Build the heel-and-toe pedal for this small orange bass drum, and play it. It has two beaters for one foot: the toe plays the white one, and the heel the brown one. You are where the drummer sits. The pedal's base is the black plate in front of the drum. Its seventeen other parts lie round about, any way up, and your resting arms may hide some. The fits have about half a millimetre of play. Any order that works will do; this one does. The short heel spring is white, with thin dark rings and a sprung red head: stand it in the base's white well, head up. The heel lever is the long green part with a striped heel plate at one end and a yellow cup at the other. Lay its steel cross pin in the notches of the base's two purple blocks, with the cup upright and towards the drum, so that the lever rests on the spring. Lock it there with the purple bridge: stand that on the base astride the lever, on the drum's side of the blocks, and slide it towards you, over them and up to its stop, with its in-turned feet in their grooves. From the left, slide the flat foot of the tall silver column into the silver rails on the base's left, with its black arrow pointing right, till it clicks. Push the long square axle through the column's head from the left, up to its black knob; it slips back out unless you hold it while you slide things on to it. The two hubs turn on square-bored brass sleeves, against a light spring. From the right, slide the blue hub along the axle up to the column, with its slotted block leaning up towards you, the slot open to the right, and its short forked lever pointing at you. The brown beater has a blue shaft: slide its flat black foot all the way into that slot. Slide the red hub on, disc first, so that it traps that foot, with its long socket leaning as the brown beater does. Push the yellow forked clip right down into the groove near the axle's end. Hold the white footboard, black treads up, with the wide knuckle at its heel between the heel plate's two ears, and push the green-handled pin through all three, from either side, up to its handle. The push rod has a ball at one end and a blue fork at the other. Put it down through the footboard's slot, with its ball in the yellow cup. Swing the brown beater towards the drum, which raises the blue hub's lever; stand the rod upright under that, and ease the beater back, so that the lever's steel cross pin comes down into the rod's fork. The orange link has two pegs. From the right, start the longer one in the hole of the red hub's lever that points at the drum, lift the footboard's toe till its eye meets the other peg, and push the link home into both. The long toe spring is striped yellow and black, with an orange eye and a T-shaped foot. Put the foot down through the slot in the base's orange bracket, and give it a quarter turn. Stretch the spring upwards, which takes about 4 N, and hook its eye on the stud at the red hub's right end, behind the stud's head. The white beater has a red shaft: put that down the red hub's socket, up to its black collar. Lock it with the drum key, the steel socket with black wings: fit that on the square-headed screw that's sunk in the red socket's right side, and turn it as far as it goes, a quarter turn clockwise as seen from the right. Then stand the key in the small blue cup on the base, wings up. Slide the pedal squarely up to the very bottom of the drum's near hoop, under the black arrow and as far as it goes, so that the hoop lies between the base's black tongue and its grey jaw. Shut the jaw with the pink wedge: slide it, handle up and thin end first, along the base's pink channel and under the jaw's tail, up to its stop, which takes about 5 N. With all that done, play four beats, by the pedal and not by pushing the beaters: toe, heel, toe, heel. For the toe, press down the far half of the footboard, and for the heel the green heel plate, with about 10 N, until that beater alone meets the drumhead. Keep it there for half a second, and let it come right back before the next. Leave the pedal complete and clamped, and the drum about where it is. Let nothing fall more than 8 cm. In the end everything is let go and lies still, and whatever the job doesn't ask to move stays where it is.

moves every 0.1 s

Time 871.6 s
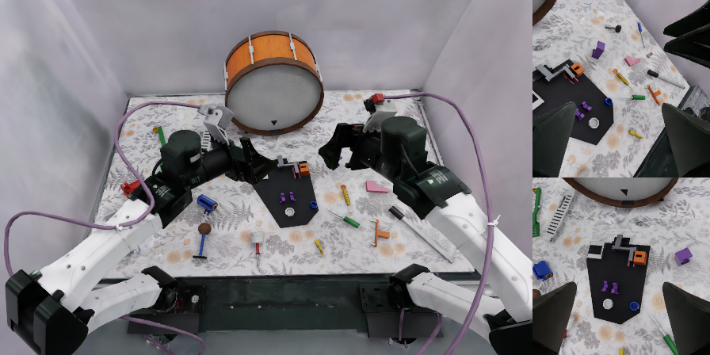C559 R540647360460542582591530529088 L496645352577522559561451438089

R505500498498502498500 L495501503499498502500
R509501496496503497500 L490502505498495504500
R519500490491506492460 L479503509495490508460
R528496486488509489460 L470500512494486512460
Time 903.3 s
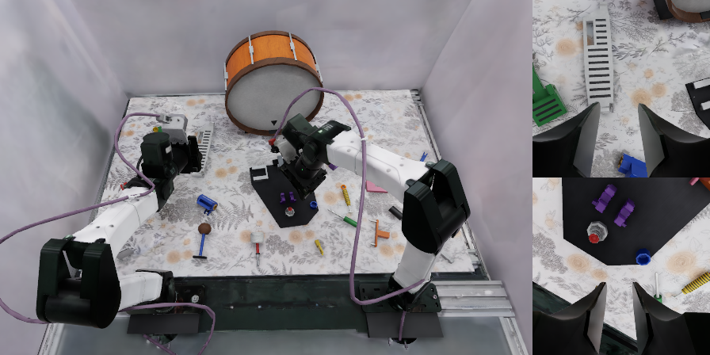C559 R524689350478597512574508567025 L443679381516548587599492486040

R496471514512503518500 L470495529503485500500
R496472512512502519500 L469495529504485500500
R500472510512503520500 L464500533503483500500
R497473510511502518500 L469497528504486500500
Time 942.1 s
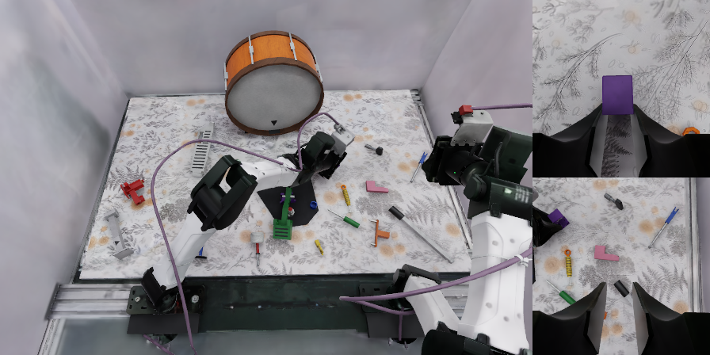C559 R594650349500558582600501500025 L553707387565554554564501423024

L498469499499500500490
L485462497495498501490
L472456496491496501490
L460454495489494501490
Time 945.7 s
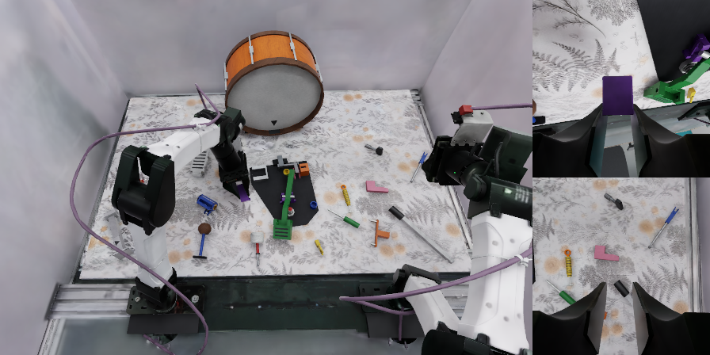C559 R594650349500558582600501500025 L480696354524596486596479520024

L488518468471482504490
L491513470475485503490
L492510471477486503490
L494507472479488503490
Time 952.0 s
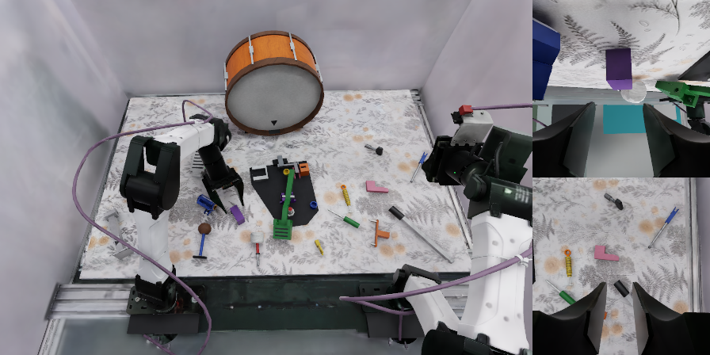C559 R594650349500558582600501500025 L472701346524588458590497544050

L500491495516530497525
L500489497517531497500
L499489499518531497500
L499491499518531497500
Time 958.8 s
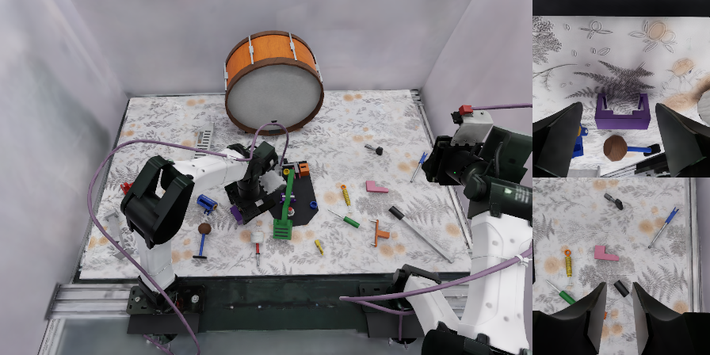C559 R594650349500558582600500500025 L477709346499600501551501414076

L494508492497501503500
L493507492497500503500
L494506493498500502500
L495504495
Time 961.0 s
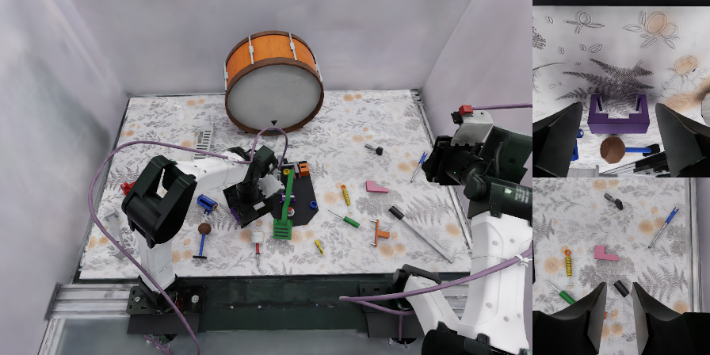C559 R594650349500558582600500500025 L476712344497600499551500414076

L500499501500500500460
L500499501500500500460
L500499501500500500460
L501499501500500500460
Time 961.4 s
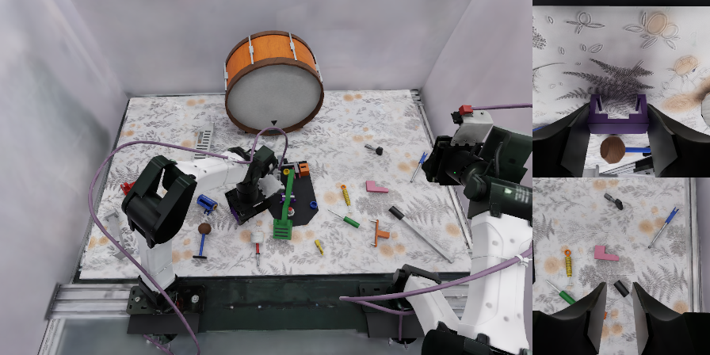C559 R594650349500558582600500500025 L476712344497600499551500414052

L501499501500500500460
L501499501501500500460
L501499502
L501499502
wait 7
L500495500
L500492500
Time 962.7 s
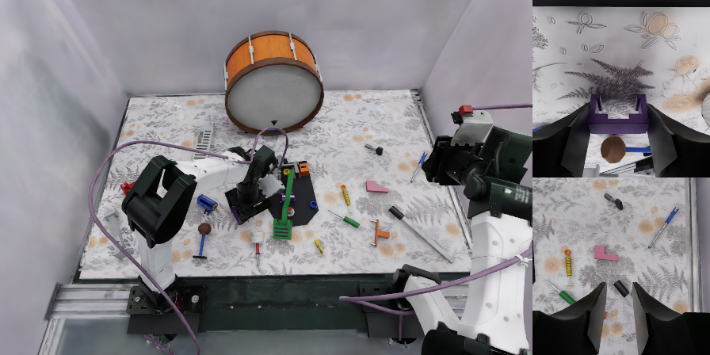C559 R594650349500558582600500500025 L476711344497600499551501414052

L500482500
L499473499
L504468501500496500490
L507468503499492501490
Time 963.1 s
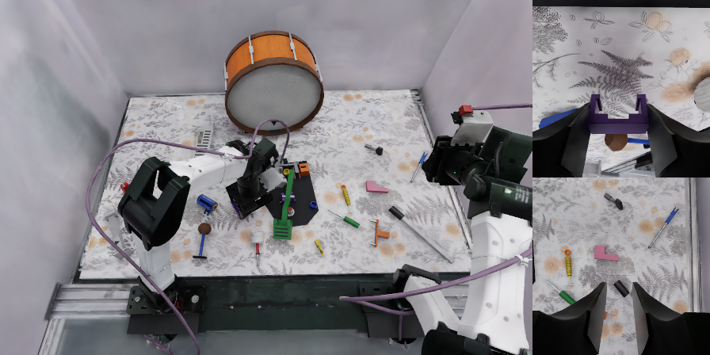C559 R594650349500558582600500500025 L477706346499600502551502414052

L515473508498485501490
L519480510497479501490
L522490511495475501490
L522497509494472502490
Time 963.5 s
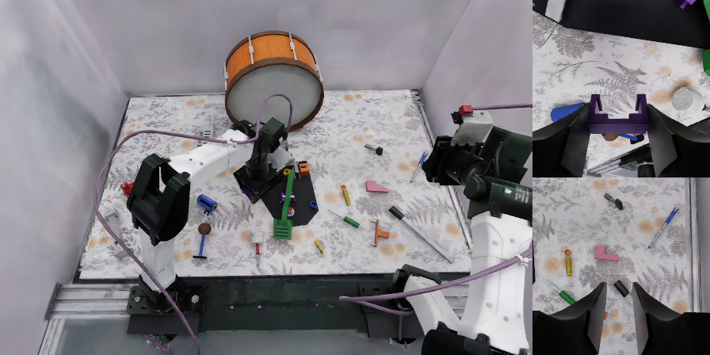C559 R594650349500558582600500500025 L487695354503600507565503424052

L522499508493471502490
L524497508494471501490
L524497508494470500490
L523499506494470500490
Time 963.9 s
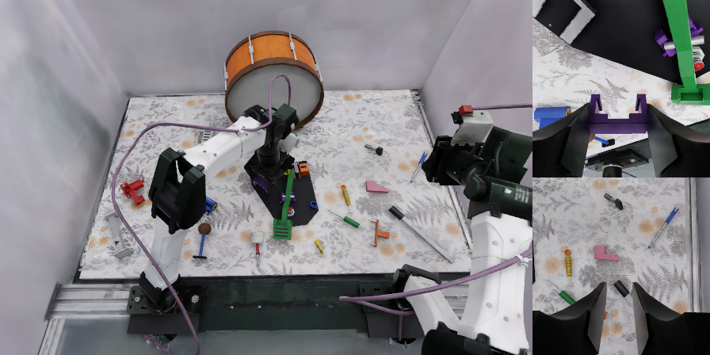C559 R594650349500558582600500500025 L496691361504600508582501443052

L522501505493470500490
L522502505493470500490
L521504504493470500490
L520505504493470500490
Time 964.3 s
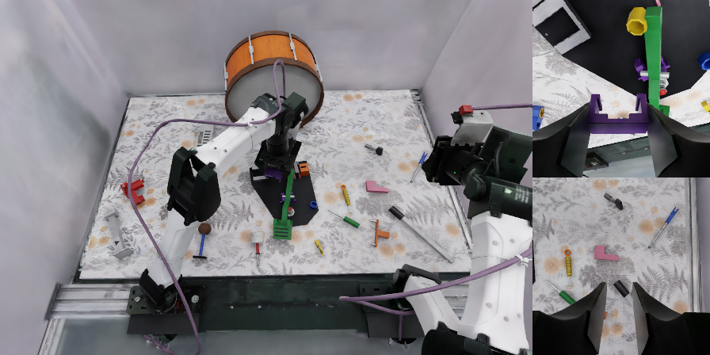C559 R594650349500558582600500500025 L505688366506599510594498466052

L518510502492471500490
L517515501492471500490
L512528497491473502490
L509537494490477503490
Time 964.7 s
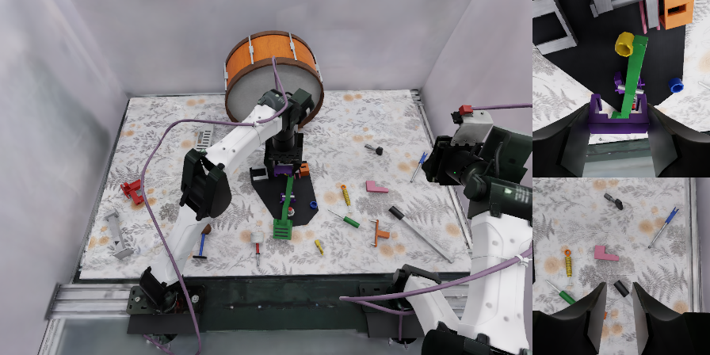C559 R594650349500558582600500500025 L510690369506599509599495490052

L506539493491481503490
L504532494492487503490
L502531494493489502490
L502531495493491502490
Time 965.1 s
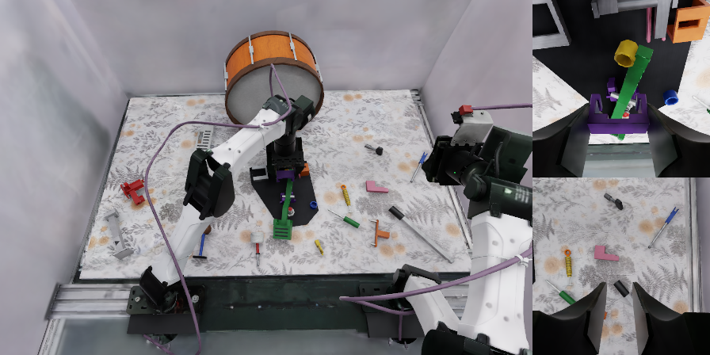C559 R594650349500558582600500500025 L511695368503600506600497501052

L501532495494492502490
L501530494494494502490
L500530494493494503490
L500527494494495502490
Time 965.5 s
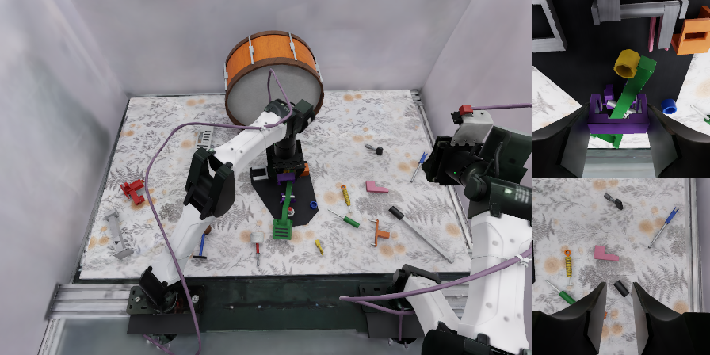C559 R594650349500558582600500500025 L512699368502600505600497507052

L500528494494495502490
L500527494494495502490
L499525493494496502490
L498523493494496502490
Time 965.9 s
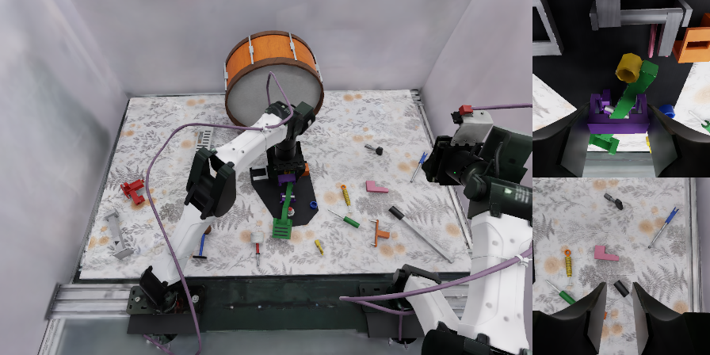C559 R594650349500558582600500500025 L512701369502600505599497510052

L498523492494497503490
L497521492494498503490
L497520492494498503490
L497520492494498503490
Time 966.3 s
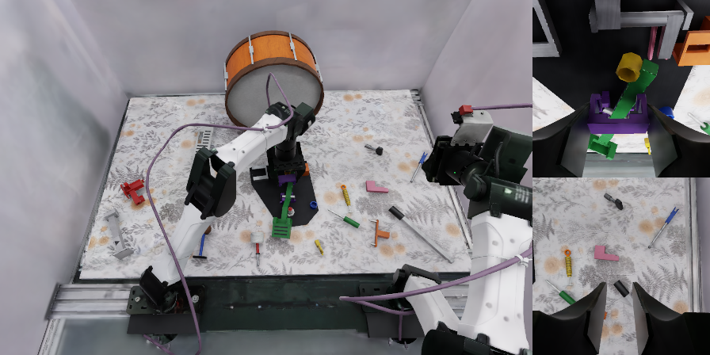C559 R594650349500558582600500500025 L513701369502600505599497511052

L497519492494499503490
L497515493495499502490
L496508495497500502490
L498500498
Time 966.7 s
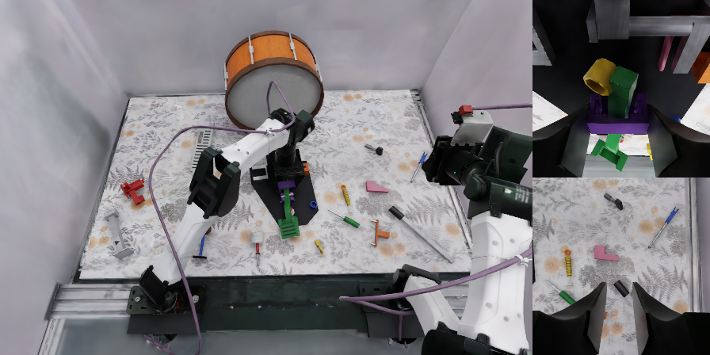C559 R594650349500558582600500500025 L512708366500600499599500512052

L500494501
L501494502
L501494502
L501494502
L501494502
L501494502
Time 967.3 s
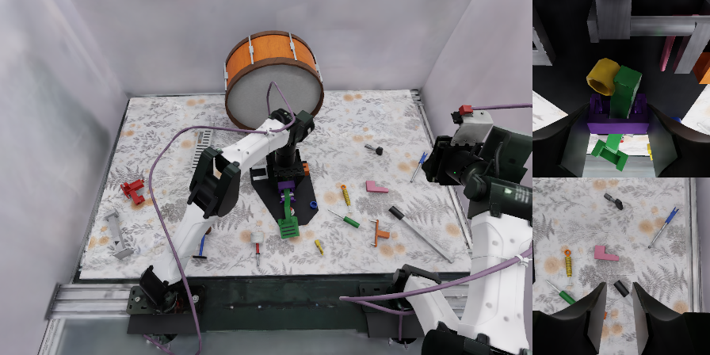C559 R594650349500558582600500500025 L512708366500600499599500512052

L501494502
L501495502
L501495502
L501496502
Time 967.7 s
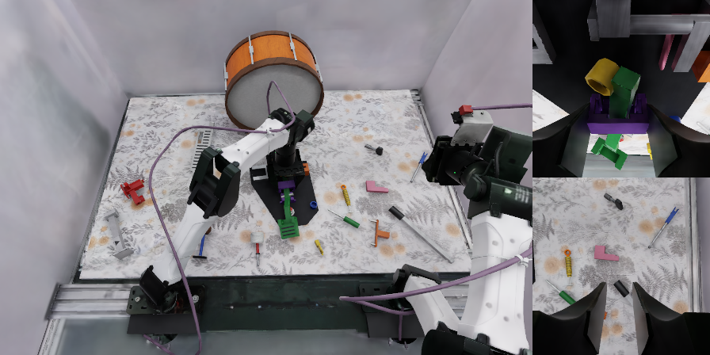C559 R594650349500558582600500500025 L512707366500600499599500512052

L500496502
L500497501
L500498501
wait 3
L500501500
L499504499
L499505498
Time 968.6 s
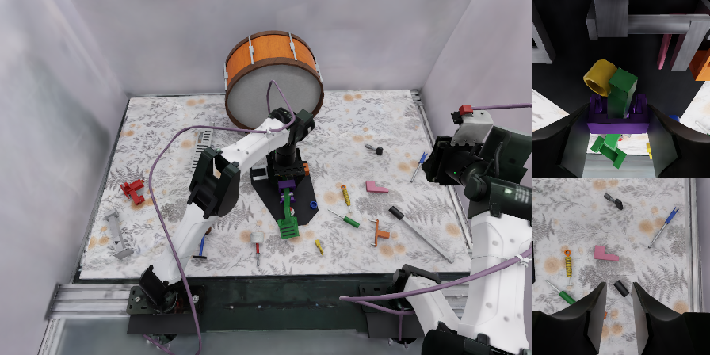C559 R594650349500558582600500500025 L512707366500600499599500512052

L499508498
L499510498
L500509499
L499508499
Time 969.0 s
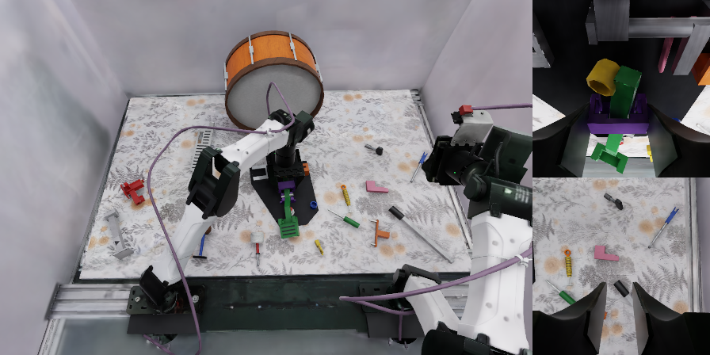C559 R594650349500558582600500500025 L512708366501600500599499512052

L499505499
L499505498
L499505498
L499505498
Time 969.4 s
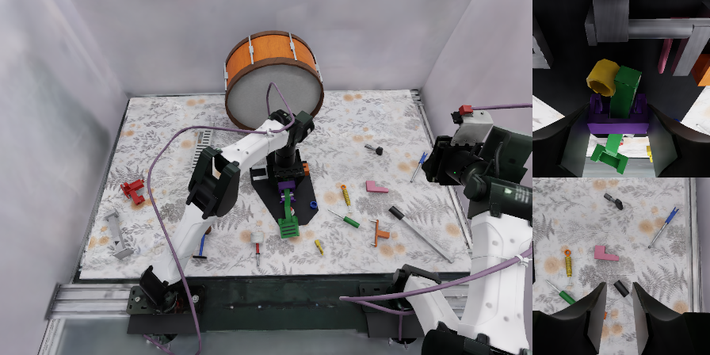C559 R594650349500558582600500500025 L512709366501600500599499512052

L499505498
L499503498
L499503498
L499503498
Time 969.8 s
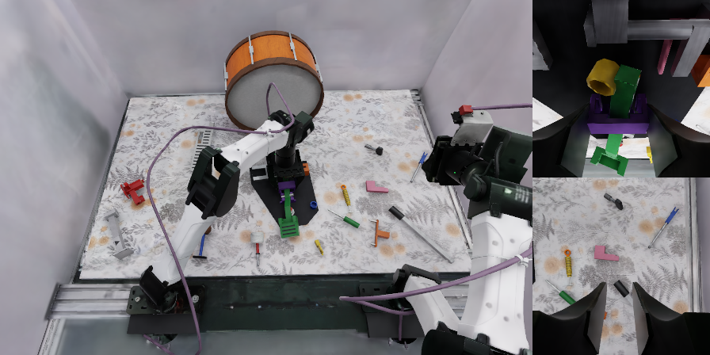C559 R594650349500558582600500500025 L512709367501600501599499512052

L499503498
L499503498
L499503499
L499502499
L499502499
L499502499
L499502499
L499502499
L499502499
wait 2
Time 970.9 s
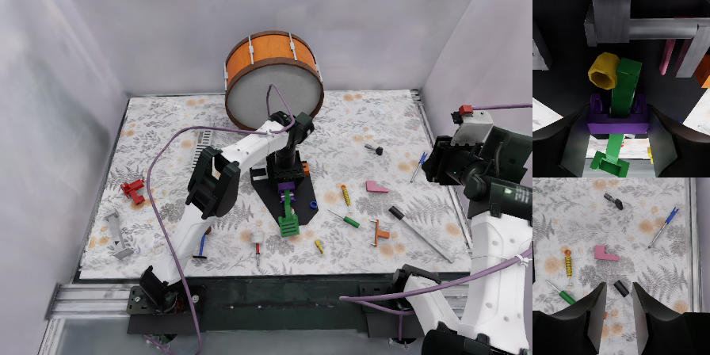C559 R594650349500558582600500500025 L512709366501600500599499512052

hold
hold
hold
L500500501500500500509
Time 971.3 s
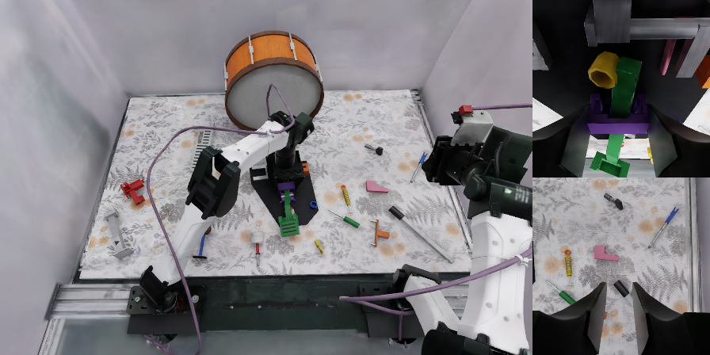C559 R594650349500558582600500500025 L512709366501600500599499512052

hold
L499501501
L499502501
L499503500
L499503499
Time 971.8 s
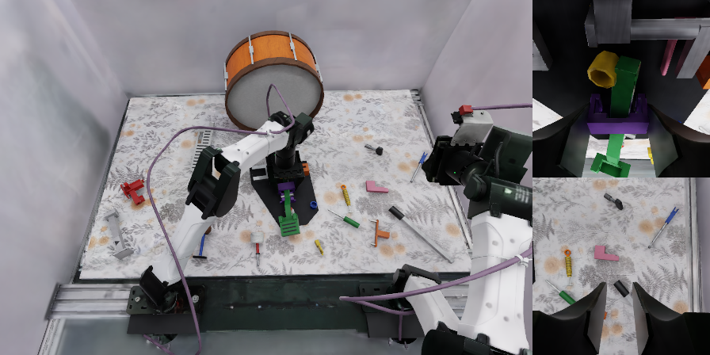C559 R594650349500558582600500500025 L512709366501600500599499512052

L500503498
L502501498500500500500
L502500496
L502500494
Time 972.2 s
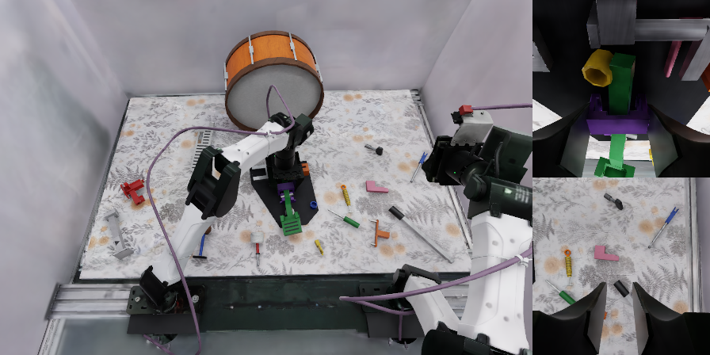C559 R594650349500558582600500500025 L512710366500600500599500512052

L502500491499500500500
L503500488
L503499488
L503500486497500500500
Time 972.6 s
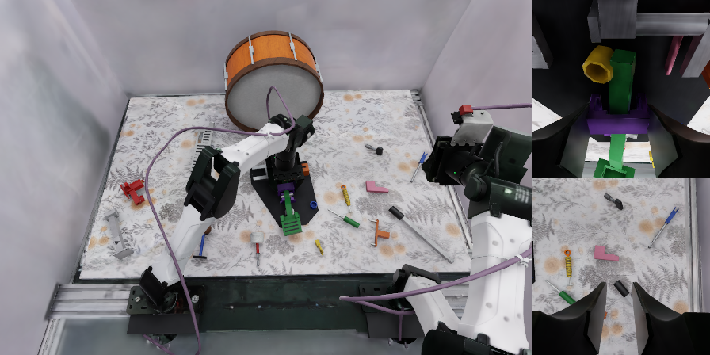C559 R594650349500558582600500500025 L512710365500600502599500512052

L503499483495501500500
L503500480495501499500
L503500478494501500500
L503500475494501500500
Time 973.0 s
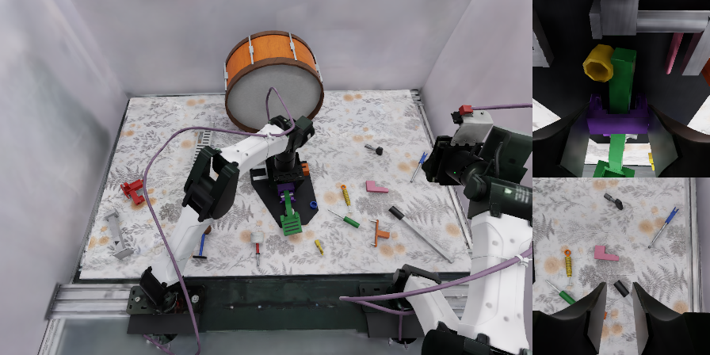C559 R594650349500558582600500500025 L512710365500600504599500513052

L500500500500500500500
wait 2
L502500498
L502499498
L502499498497501499500
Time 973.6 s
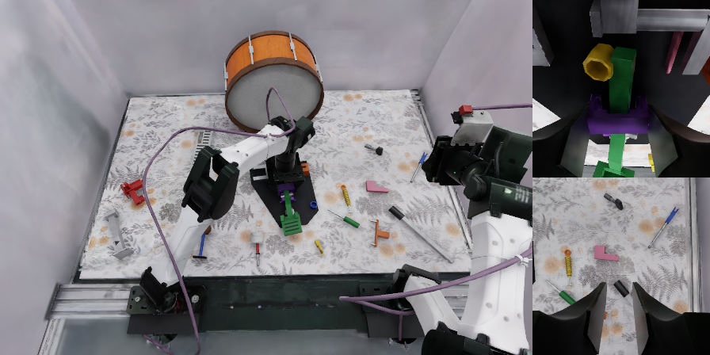C559 R594650349500558582600500500025 L512710365500600505599500513052

L502499499495501499500
L502499499493501499500
L503500499494501498500
L504500497494501497500
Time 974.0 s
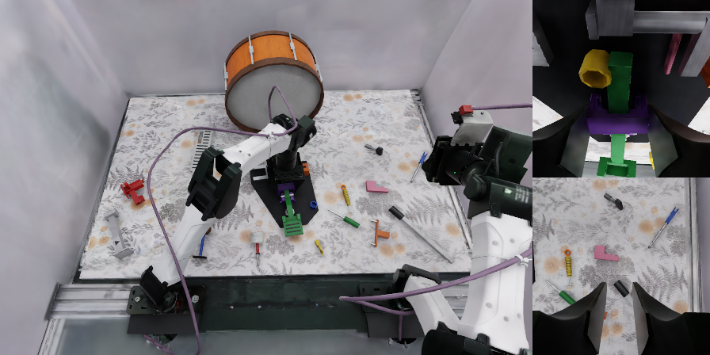C559 R594650349500558582600500500025 L512710365497600502599502512052

L504500496496501497500
L503499495496501497500
L503499494496500497500
L503500493496500497500
L504500491496500497500
L504500490496500497500
L504500490496500497500
L503500491496500497500
L503500491496500497500
L503500491496500497500
L503500491496500497500
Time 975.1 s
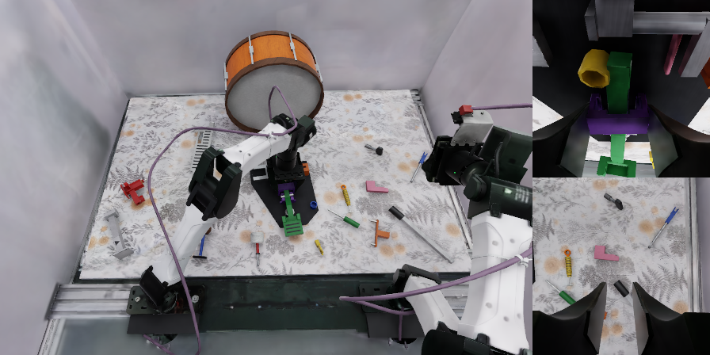C559 R594650349500558582600500500025 L512710365498600502599502512052

L503500491496500497500
L503499492496500497500
L503499492497500497500
L502499492497500498500
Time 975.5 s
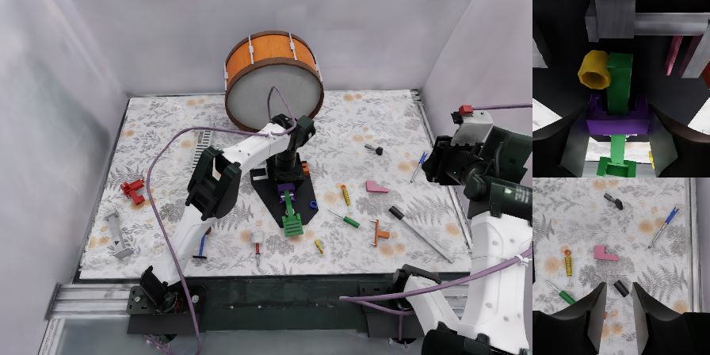C559 R594650349500558582600500500025 L512710365499600501599501512052

L502499492497500498500
L503498493497501498500
L502497495
L501497502
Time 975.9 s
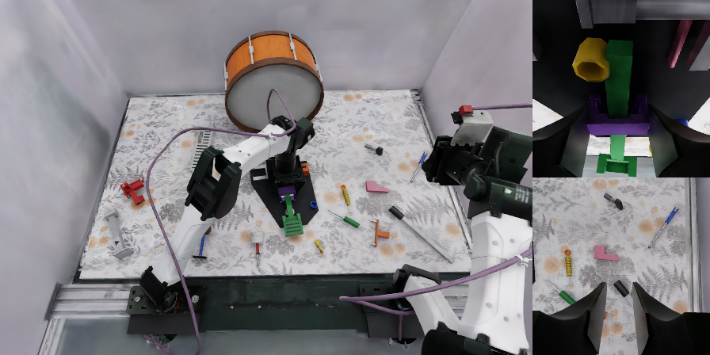C559 R594650349500558582600500500025 L512711362501600497599500512052

L500497503
L500497503
L500497503
L500497503
L500497503
L500497503
L500497502
L500497502
L500497503
L500497502
L501497502
L501497502
L501497502
L501497502
L501498499499500500500
L501499496
L501499494
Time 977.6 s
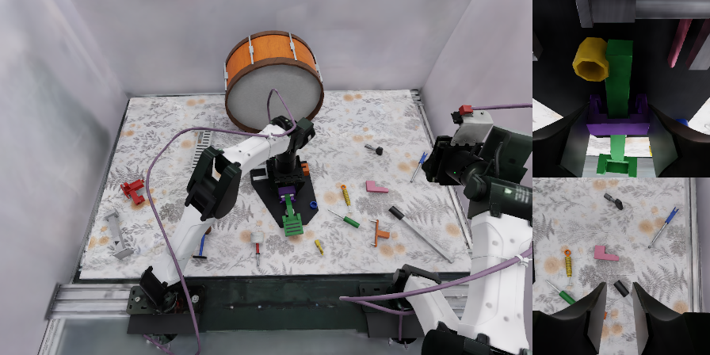C559 R594650349500558582600500500025 L512711362500600497599500512052

L501499492
L501500490498500500500
L501500487
L501500485496500500500
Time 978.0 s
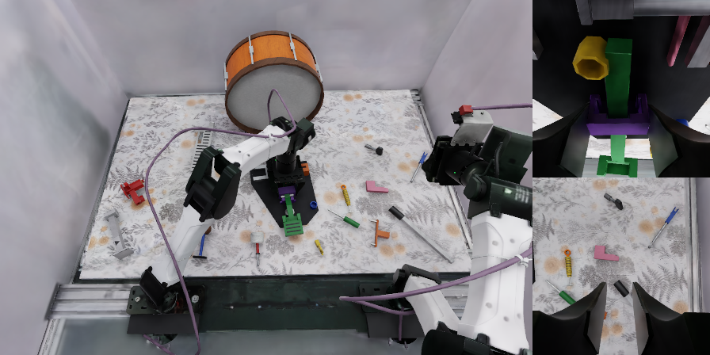C559 R594650349500558582600500500025 L512711362500600499599500512052

L501500483496500500500
L501500481495500500500
L501500479494500501500
L501500479494500501500
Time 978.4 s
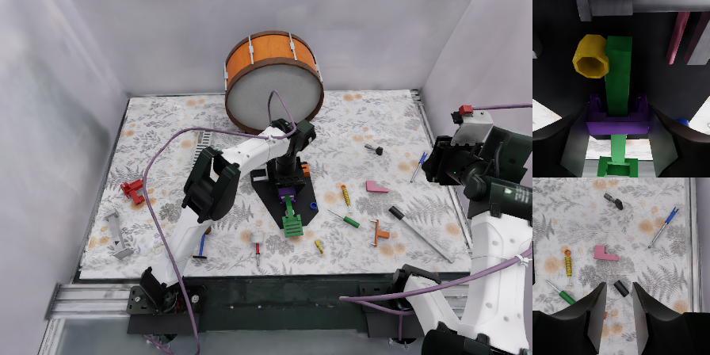C559 R594650349500558582600500500025 L512711361501600501599499511052

L501500480494499501500
L500500481494499501500
L500500483494499501500
L500500484494499500500
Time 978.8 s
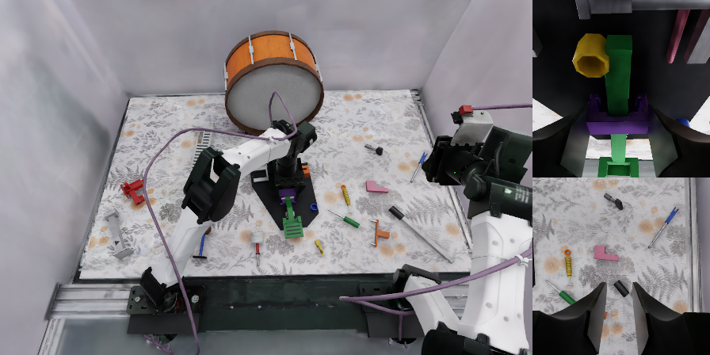C559 R594650349500558582600500500025 L513711360500600501600500510052

L500500485494498500500
L500500485494498500500
L500500486494499501500
L500501487494499501500
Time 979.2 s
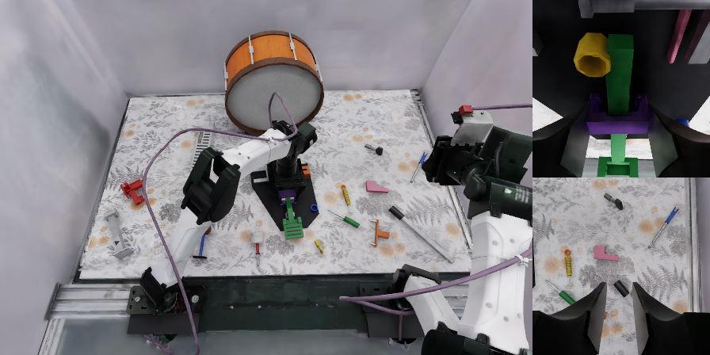C559 R594650349500558582600500500025 L513711359500600500599500511052

L500501489494499500500
L499501491495500500500
L499501495497500500500
L499501499
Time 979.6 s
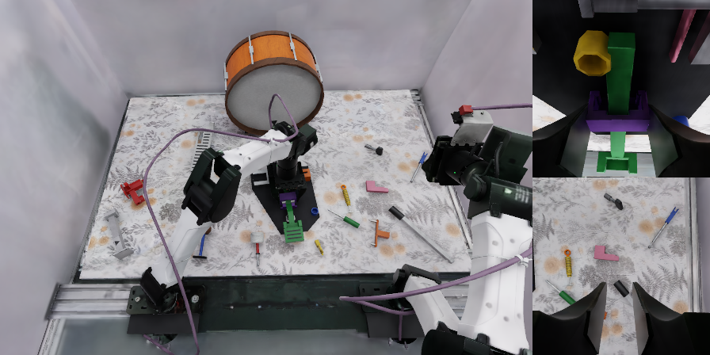C559 R594650349500558582600500500025 L513710356500600496599500512052

L499501501
L499501502
L499501502
L500500500499500500490
L501499498
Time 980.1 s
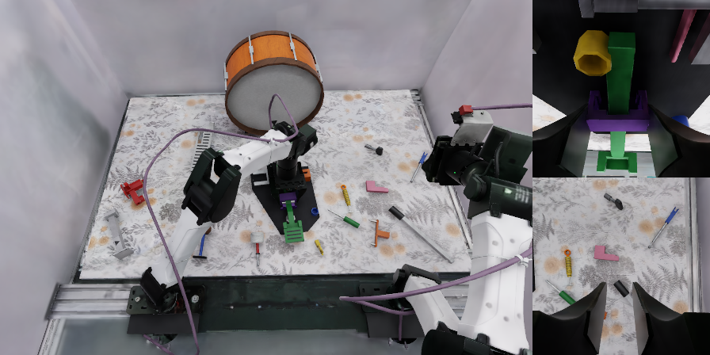C559 R594650349500558582600500500025 L513710356500600496599500512052

L501499498499500500514
L501499498499500500513
L501499499499500500510
L502501511504500499500
